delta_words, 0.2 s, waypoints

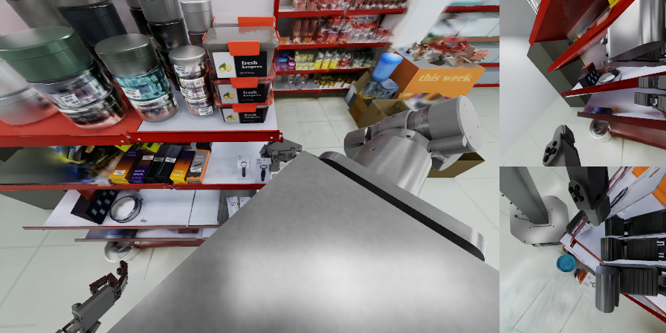R 84 594 422, -21 94 -28, 13 -26 -96, 0, tips -61 -84 120, -59 -92 115, -31 -91 91, -6 -90 64. L -656 829 -15, -92 28 28, 35 22 91, 129, tips -62 47 147, -94 191 126, -74 219 119, -11 105 32. Base. Head -45 55. Camera 1011, -1 81 58, 100 2 0

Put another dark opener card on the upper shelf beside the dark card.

R down 2 away 1 tipnear 1t500500500i500500499m500500500r500500500 L right 0 tipaway 0 open 1t500500500i500501500m500500500r500500500 B500500500 E500500
